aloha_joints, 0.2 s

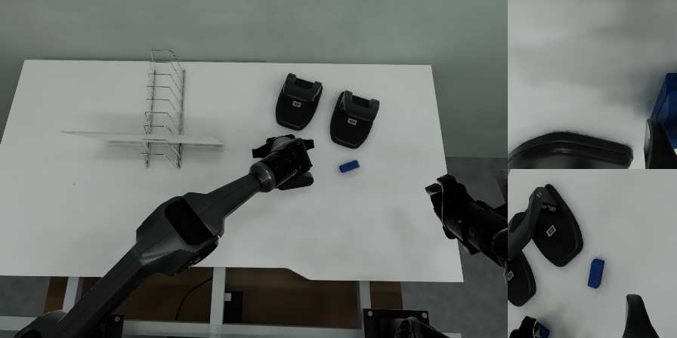R joints -28 67 -26 37 27 3, 243 -362 223, 57 -2 -82, -73 -47 -49, 39. L joints -49 161 -131 33 54 103, 432 -89 27, 49 8 -87, -16 99 -1, 18. Camera 105 -23 829, 31 0 -95, -1 -100 0
[-0.847, 2.810, -2.292, 0.575, 0.936, 1.797, 0.18, -0.483, 1.178, -0.460, 0.646, 0.463, 0.060, 0.39]

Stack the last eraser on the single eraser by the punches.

[-0.844, 2.819, -2.300, 0.575, 0.938, 1.791, 0.06, -0.483, 1.178, -0.460, 0.646, 0.463, 0.060, 0.40]
